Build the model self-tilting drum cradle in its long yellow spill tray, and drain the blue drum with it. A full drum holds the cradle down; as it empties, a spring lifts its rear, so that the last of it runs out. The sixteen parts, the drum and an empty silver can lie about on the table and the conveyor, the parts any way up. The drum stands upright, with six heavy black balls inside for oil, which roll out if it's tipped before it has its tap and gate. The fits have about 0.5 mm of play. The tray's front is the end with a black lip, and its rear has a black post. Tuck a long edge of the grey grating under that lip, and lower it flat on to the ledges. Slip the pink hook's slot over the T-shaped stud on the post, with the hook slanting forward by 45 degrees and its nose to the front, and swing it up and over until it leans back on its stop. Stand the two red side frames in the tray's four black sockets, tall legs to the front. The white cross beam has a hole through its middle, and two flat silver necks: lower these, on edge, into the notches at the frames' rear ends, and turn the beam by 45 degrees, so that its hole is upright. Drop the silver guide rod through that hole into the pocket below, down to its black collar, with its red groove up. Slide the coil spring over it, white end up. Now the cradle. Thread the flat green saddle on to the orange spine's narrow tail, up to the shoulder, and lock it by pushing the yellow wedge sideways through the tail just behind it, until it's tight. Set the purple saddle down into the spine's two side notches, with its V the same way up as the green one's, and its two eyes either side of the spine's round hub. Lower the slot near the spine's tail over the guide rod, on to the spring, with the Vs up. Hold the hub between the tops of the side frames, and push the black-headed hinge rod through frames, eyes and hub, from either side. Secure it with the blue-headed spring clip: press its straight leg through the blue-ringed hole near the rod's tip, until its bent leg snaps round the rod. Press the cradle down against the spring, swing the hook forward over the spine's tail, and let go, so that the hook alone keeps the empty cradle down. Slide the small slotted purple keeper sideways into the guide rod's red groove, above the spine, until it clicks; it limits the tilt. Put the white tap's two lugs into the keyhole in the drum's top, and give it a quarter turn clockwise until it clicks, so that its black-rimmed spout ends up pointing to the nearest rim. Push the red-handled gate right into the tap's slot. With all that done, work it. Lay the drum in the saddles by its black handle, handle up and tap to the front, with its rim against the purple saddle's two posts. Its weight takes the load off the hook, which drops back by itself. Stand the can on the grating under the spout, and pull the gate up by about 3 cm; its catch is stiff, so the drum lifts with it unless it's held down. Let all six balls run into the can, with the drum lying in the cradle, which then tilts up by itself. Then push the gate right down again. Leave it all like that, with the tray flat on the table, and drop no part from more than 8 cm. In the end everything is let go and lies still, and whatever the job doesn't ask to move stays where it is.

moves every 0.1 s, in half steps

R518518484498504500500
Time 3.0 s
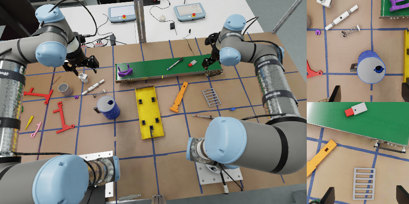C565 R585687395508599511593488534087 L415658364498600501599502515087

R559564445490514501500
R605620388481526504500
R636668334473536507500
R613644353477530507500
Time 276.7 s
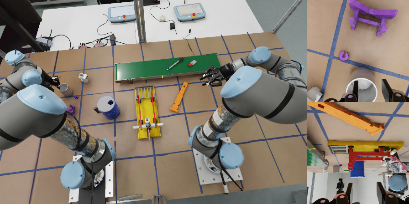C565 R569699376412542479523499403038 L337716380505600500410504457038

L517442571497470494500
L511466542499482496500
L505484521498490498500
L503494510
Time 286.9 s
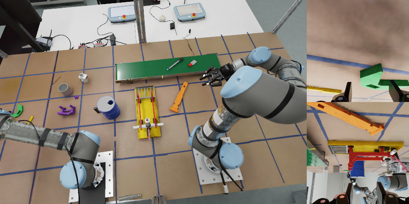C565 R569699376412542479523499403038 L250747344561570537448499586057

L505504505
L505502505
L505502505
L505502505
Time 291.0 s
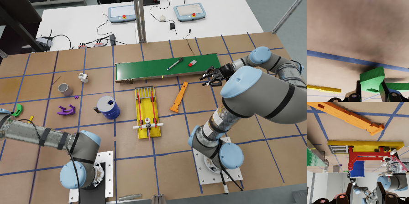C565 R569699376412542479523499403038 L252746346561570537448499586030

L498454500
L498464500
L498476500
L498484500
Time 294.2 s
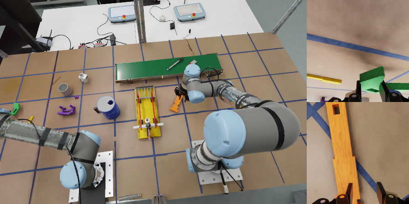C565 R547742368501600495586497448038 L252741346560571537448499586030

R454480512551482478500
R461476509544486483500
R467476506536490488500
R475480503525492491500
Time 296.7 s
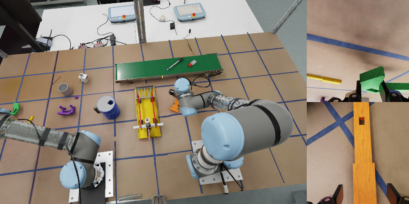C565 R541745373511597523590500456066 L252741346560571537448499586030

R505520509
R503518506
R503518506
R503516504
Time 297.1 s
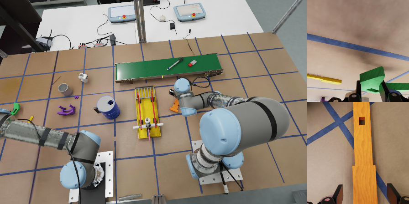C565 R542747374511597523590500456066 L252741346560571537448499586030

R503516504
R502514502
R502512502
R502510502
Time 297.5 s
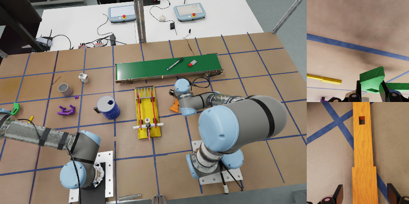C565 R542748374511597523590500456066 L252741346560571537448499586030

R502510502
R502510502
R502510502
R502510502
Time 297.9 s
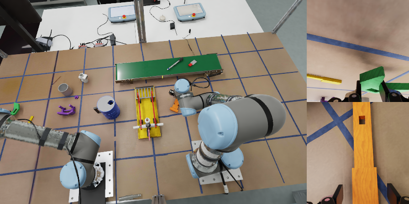C565 R542749374511597523590500456066 L252741346560571537448499586030

R502510502
R502510502
R502510502
R502510502
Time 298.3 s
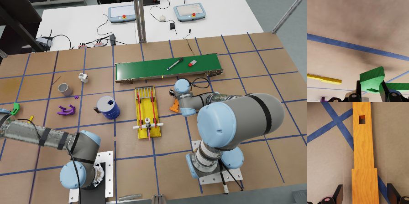C565 R542750375511597523590500456066 L252741346560571537448499586030

R502510502
R502510500
R502508500
R502506500
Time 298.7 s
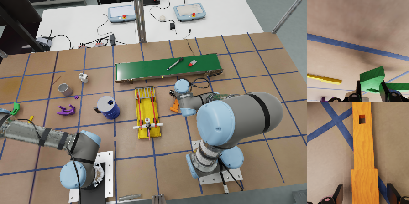C565 R542751375511597523590500456066 L252741346560571537448499586030

R500504500
hold
hold
hold
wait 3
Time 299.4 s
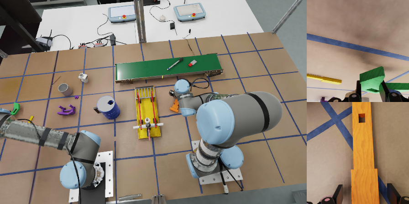C565 R542751375511597523590500456066 L252741346560571537448499586030

R500500500500500500460
R500500500500500500460
R500500500500500500460
hold
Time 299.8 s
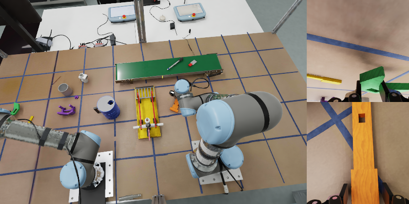C565 R542751375511597523590500456045 L252741346560571537448499586030

R500500500500500500460
R500500500500500500462
R500500500500500500462
R500500500500500500462
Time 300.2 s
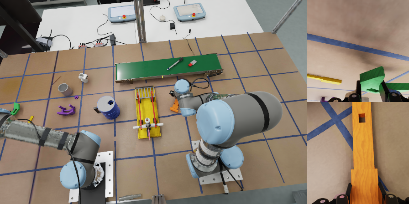C565 R542751375511597523590500456038 L252741346560571537448499586030

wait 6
R500488500
R500476500
R500464500
R500454500
R500450500
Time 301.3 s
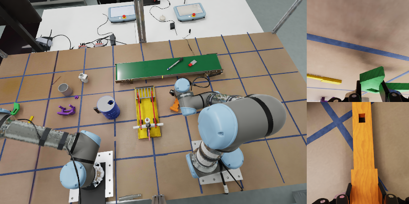C565 R542748375511597523590500456038 L252741346560571537448499586030

R500458500
R500470500
R500482500
R500490500
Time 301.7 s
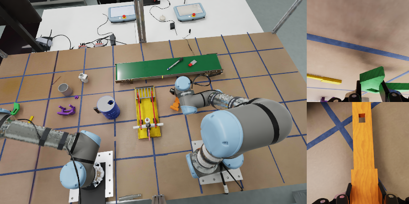C565 R542744375511597523590500456038 L252741346560571537448499586030

R500494500
hold
hold
hold
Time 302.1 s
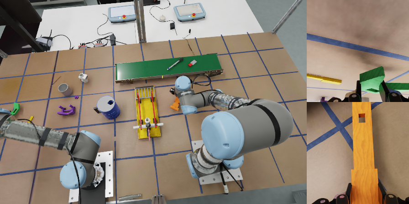C565 R542743375511597523590500456038 L252741346560571537448499586030

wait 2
R490492497500492500490
R466466486500472500490
R433432470500446500490
R405402452500424500490
R395390439500414500490
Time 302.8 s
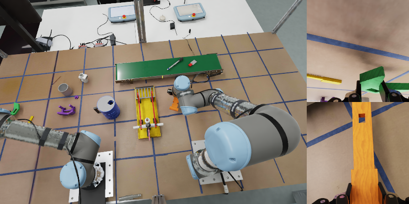C565 R536737372507597525596500473038 L252741346560571537448499586030

R408402442502424500490
R435428456502444500490
R461456471502466500490
R480476483500482500490
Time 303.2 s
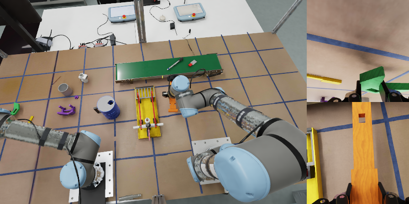C565 R527727366500597526600500499038 L252741346560571537448499586030

R489488493500492500490
R495494495
R496498498
hold
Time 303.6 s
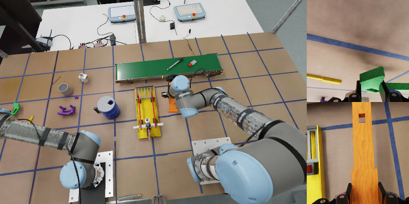C565 R526726365499597526600500501038 L252741346560571537448499586030

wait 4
R500500502500498500490
R498498504498494500490
R491494507498486498490
R485488510496476498490
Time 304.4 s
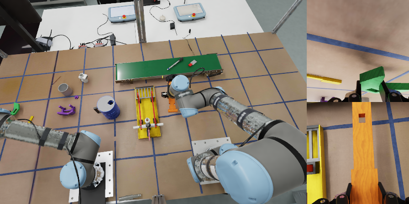C565 R525726366499597526600500504038 L252741346560571537448499586030

R478484513495466495490
R472478517493456495490
R466472518491446493490
R459466519491438493490
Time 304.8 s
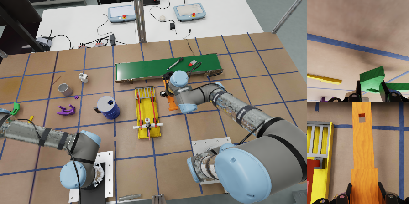C565 R522723368497597523598499521038 L252741346560571537448499586030

R455460521491430493490
R449454522491422495490
R447450522491416495490
R443444521490412497490
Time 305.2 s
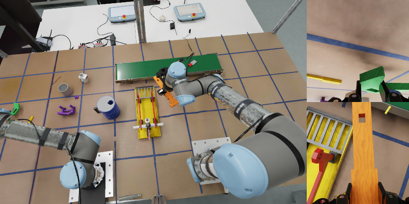C565 R516718370493598517587497550038 L252741346560571537448499586030

R441440519492408499490
R441436517492406499490
R440432515494404501490
R440430513496402503490
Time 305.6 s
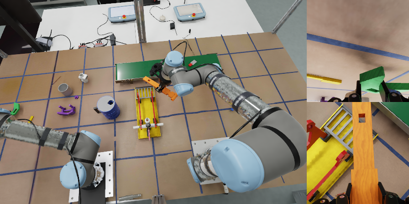C565 R509710373488599510561499579038 L252741346560571537448499586030

R440428509495402505490
R443426507497404508490
R445426503497408510490
R447426502499412512490
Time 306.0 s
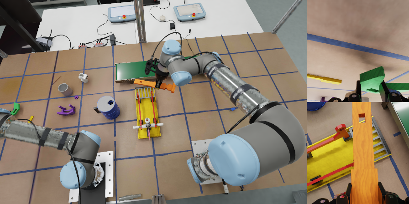C565 R502701374483598503525502597038 L252741346560571537448499586030

R452428500499416512490
R454432498500422512490
R458436497500428512490
R462442495502434512490
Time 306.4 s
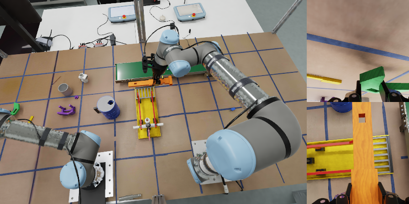C565 R497693374478597496492502600038 L252741346560571537448499586030

R468448494502442512490
R474456495501452510490
R478464495501462508490
R484474496501472506490
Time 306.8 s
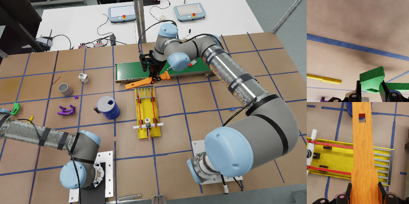C565 R494687373475596492471501596038 L252741346560571537448499586030

R490484497500482504490
R494492497500490502490
R496496498
hold
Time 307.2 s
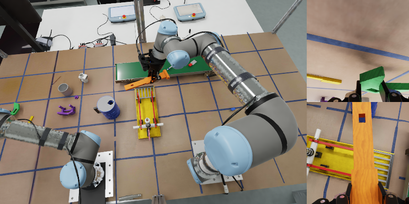C565 R493686373474596490466500594038 L252741346560571537448499586030

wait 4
L503498504
L514492516504506500490
L534482534510514503490
L557470558516524504490
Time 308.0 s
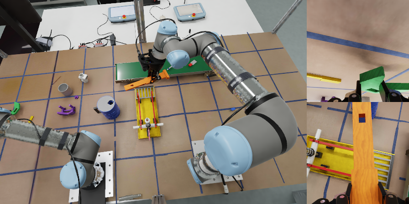C565 R492686373474596490465500594038 L253740347561570537450498587030

L585458581523534507490
L612446601529544510490
L642434619535552510490
L671424630543562511490
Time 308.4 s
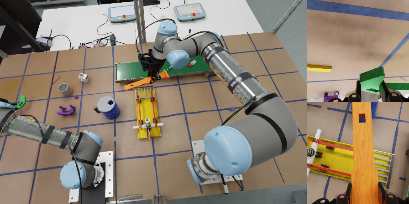C565 R492686373474596490465500594038 L266734358564569534466486593030

L698414638549568512490
L660432607539554509490
L680428607543560509490
L704422606547564508490
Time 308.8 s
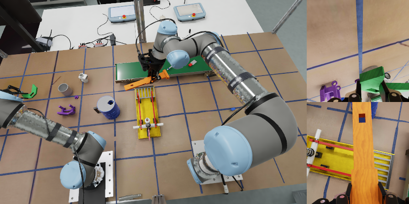C565 R492686373474596490465500594038 L284726371569566530488470595030

L742412611556574507490
L701428586546560506490
L724424580552566504490
L745420573556572503490
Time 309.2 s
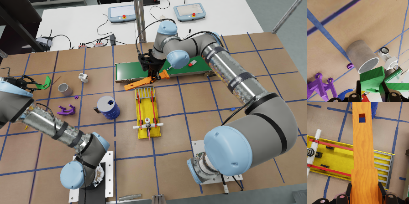C565 R492686373474596490465500594038 L313716385575563522518449584030

L699436555546558504490
L730428549552564502490
L753424538559570499490
L706440526546556500490
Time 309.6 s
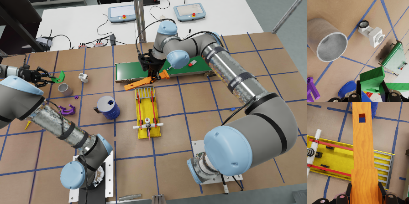C565 R492686373474596490465500594038 L336708391578560516537435566030

L736434515553564497490
L754432499557568495490
L706446495547556496490
L728442482553560493490
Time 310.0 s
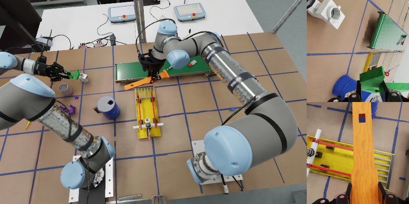C565 R492686373474596490465500594038 L368699392583556506551421535030

L742440468558564491490
L693452470545552492490
L711450456550556490490
L717450440552560486490
